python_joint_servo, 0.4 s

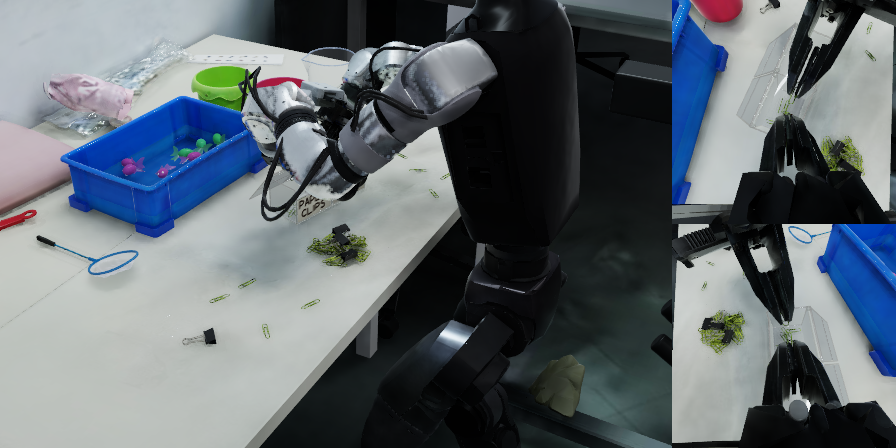R joints -38 -34 23 5 7 34 60, 304 -50 81, 19 73 -65, 96 -29 -4, 5. L joints -54 22 -34 9 7 48 -64, 308 -9 84, 9 -59 -80, -99 -16 1, 5. Camera -390 1056 759, 43 -74 -52, -86 -51 0
right.servo_j([-0.669, -0.596, 0.398, 0.084, 0.125, 0.591, 1.047])
right.gripper.move(0.005)
left.servo_j([-0.940, 0.378, -0.592, 0.160, 0.121, 0.835, -1.118])
left.gripper.move(0.005)

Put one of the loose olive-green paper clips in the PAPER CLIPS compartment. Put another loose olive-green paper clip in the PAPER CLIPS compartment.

right.servo_j([-0.669, -0.600, 0.380, 0.073, 0.126, 0.585, 1.041])
right.gripper.move(0.000)
left.servo_j([-0.943, 0.380, -0.585, 0.146, 0.120, 0.834, -1.118])
left.gripper.move(0.000)
